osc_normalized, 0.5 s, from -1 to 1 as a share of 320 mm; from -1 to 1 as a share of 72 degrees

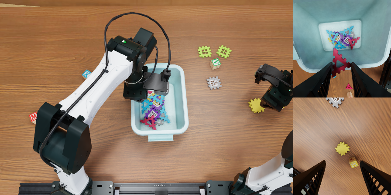R 305 -374 105, 6 10 -99, 77 -63 -2, 77. L 299 61 147, -5 -13 -99, -100 7 4, 42. Camera 13 33 896, 34 1 -94, 0 -100 -1

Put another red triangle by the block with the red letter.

[0.000, 0.000, 0.000, 0.000, 0.000, 0.000, -0.59, 0.002, 0.000, 0.002, 0.000, -0.006, 0.000, 0.26]
